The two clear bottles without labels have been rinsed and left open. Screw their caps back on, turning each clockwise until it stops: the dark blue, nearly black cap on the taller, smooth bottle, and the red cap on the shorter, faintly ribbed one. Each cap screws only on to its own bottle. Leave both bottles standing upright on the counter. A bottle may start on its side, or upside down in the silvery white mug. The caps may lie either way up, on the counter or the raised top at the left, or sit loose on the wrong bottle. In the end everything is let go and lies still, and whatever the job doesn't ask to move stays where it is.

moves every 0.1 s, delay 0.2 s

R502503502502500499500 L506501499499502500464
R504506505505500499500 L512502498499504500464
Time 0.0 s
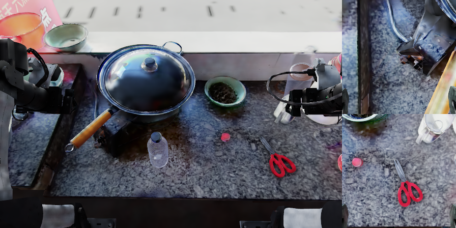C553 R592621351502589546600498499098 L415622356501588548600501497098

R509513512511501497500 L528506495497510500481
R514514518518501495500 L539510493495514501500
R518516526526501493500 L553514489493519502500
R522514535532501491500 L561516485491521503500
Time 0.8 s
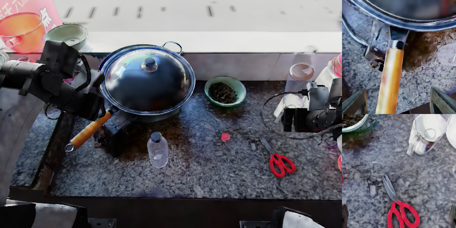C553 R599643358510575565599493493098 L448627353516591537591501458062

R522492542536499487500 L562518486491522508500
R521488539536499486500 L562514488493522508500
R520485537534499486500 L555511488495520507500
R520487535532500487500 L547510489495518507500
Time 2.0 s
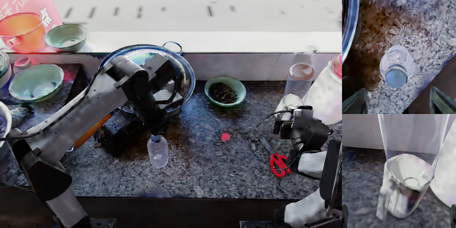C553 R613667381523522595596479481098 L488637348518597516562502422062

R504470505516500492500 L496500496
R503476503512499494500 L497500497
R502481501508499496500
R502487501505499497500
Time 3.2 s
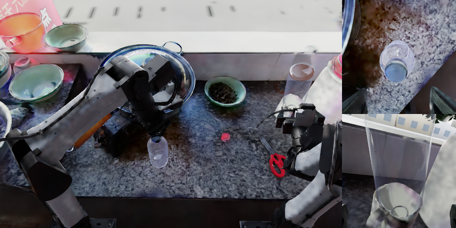C553 R615660383524502597594474477098 L487638347516598515560502420062

R502499505 L500504501499499501494
R503499510 L500508501498499502494
R506500520 L498520502494499505500
R508502528 L497530503491499509500
R509504534 L496538502489500511500
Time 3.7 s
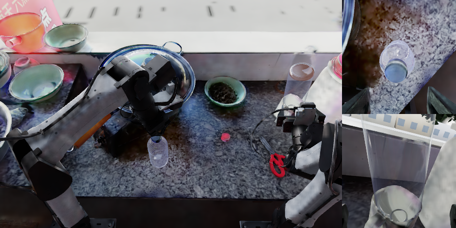C553 R616658386524500597594474477098 L487639347515598514560502420057

R509507535497500501500 L494541500488500512500
R506509533496500502500 L493534498490500510500
R504511530495500502500 L492527497492500508500
R502511523495500502500 L493518497495499505500
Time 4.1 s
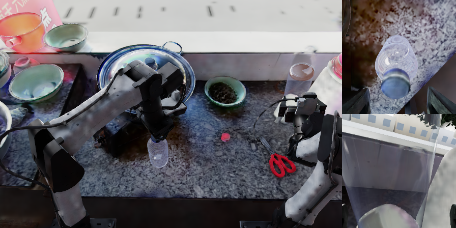C553 R621657397524498597593473476098 L488650348505600504560500420057

R501512516495501502500 L493513497496499504500
R499512509495501502500 L495510498497499503500
R497511505496501502500 L495509499498499502500
R497510503496501502492 L495508499498499502492
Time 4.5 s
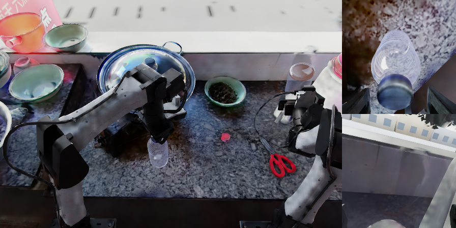C553 R622657403524499597594473477098 L487652348502600501560500420057

R497508503497500502492 L495508499498499502492
R497508503497500502484 L496506500498499502484
R497508503497500502484 L496506499498499502484
R498507502497501501484 L496505500498499501484
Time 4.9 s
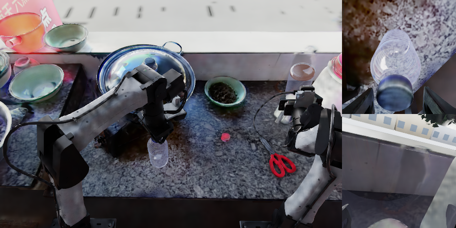C553 R622658403524500597594473477082 L487653348502600501560500420039

R499505501498501501484 L497505499499500501484
R499505500498500501484 L498504499499500501484
R499505500498500501484 L498504498499500501484
R499505500498500501492 L499504498499500501492
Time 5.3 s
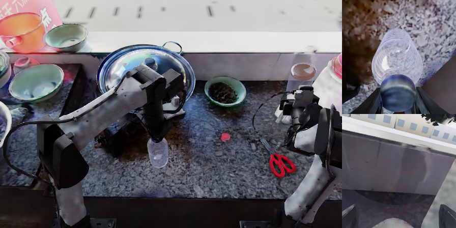C553 R621658403525501597594474477077 L486653348502600501560499420034

R499505500498500501492 L499504498499500501492
R499505500498500501492 L498504498499500501492
R499505499 L499504498
R498503499 L498504498
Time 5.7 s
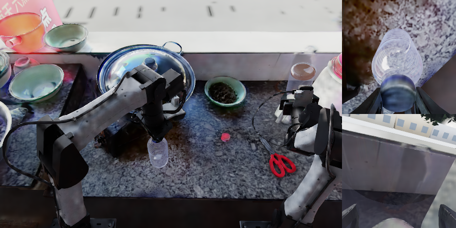C553 R621658404525501597593474476077 L486653348502600501560499420034

R498501499 L498504498
R496496499 L499504498
R495490498 L499504498
R491478497 L499504499
R489466496 L499504498
R486452496 L499504499
R487439495506499498490 L499504498
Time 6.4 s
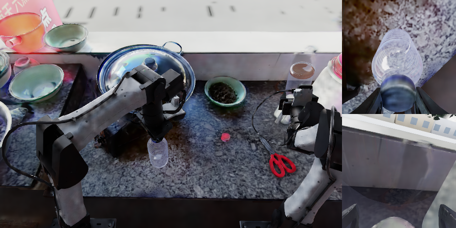C553 R619658403524510597594475479077 L486653348502600501560499420034

R491436495509500497490 L499504498
R495437497511501496490 L499504498
R500447499512501496490 L499504498
R501454500512501496490 L499504498
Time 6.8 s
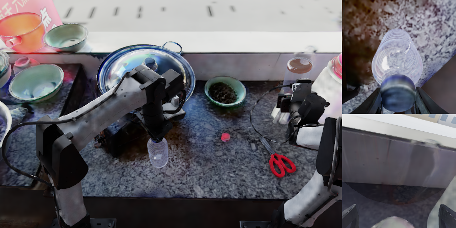C553 R615652402523514596595475481077 L486653348502600501560499420034

R502456500513501495490 L499504498
R502453500514501495490 L498504498
R502450501516501495490 L499504499
R502449501516500494490 L499504498
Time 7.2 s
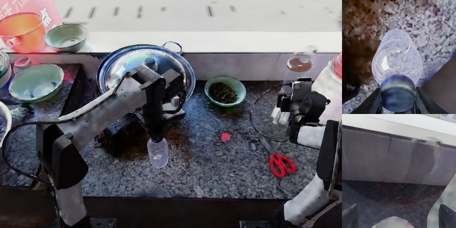C553 R615653402524517596595475481077 L486653348502600501560499420034

R502451501516500495490 L499504498
R501458501514500495490 L499504499
R501470501511500496490 L499504498
R501483500507500498490 L498504498
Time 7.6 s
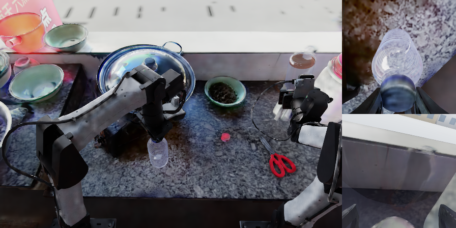C553 R615645402524509597594474479077 L486653348502600501560499420034

R501493500503500499490 L498504498
R501498500 L498504498
L499504498
L499504498
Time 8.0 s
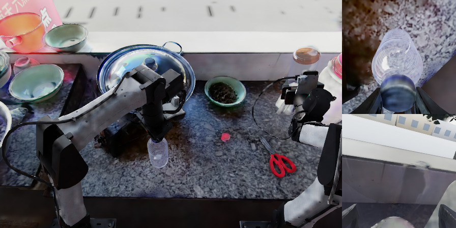C553 R615641402524503597594474477077 L486653348502600501560499420034

L498504498
L498504498
R500502500 L499504498
R500502500 L499504498
L499504498
L499504498
R500502500 L498504498
R503508501 L498504498498500502514
R505513502 L499504498498500502511
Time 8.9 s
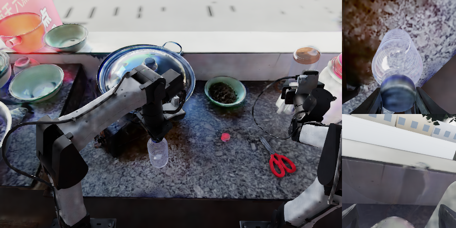C553 R615640402524503597594474477077 L486654348502600501560499420035

R509525503 L499503499499500501507
R514537504
R517545503 L499497500
R517545502 L500497501
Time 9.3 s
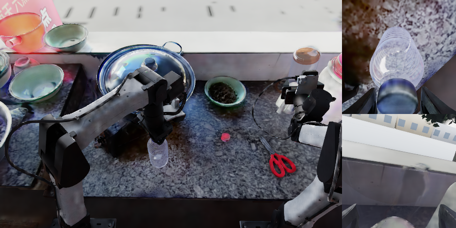C553 R618645404524502597594474477077 L486656347500600499560499420045

R511535500 L500497501
R507527498501499501490 L500497501
R504519497501499502490 L500497501
R504517496501499504490 L500496501
